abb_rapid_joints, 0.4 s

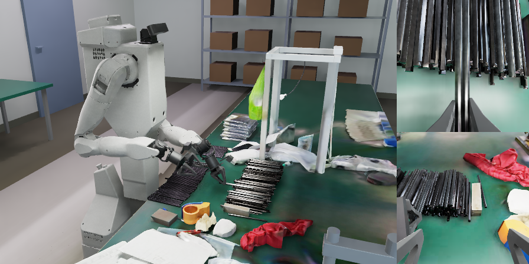R joints 30 -3 -4 126 -5 -27 1, 450 -250 167, 93 0 -36, -1 -100 -2, 89. L joints 6 -3 -37 -91 51 37 -50, 547 -137 62, 61 -21 -77, -1 -96 26, 14. Camera 961 -1656 903, -32 88 -34, 94 34 0
T_ROB_R: MoveAbsJ [30.0,-2.5,-3.6,126.0,-5.1,-27.4,0.9], vmax, fine, tool0;
T_ROB_R: g_MoveTo 88.9;
T_ROB_L: MoveAbsJ [6.4,-2.6,-37.3,-90.5,51.4,37.1,-50.2], vmax, fine, tool0;
T_ROB_L: g_MoveTo 14.0;

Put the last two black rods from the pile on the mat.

T_ROB_L: MoveAbsJ [4.3,-0.9,-37.2,-95.0,51.7,38.1,-51.0], vmax, fine, tool0;
T_ROB_L: g_MoveTo 0.0;
